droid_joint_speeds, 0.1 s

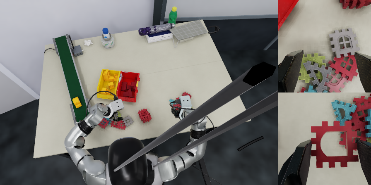R joints -26 -57 -25 -3 77 92 -11, 298 -261 87, 61 17 -77, 8 -98 -16, 52. L joints -67 47 -43 -10 -28 66 -52, 305 44 81, 16 -54 -83, -96 -28 0, 62. Camera -29 -40 1004, 44 -3 -90, -9 -100 -1

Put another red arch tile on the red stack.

[0.15, -0.98, 0.84, -0.72, -0.06, -0.86, 1.16, 0.65, 0.22, 0.59, -0.03, 0.38, 0.07, -0.86, -0.48, 0.23]
